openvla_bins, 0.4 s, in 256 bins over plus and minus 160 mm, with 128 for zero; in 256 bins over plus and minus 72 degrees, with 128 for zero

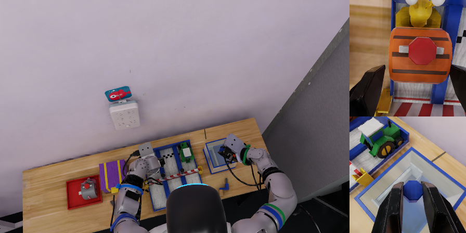R 179 129 1117, -65 -6 75, 50 -78 38, 20. L -91 201 1153, -7 22 97, 94 -31 14, 70. Camera 1159, -1 -44 -90

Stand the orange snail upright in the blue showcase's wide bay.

128 128 128 128 128 128 0 128 128 128 128 128 128 49
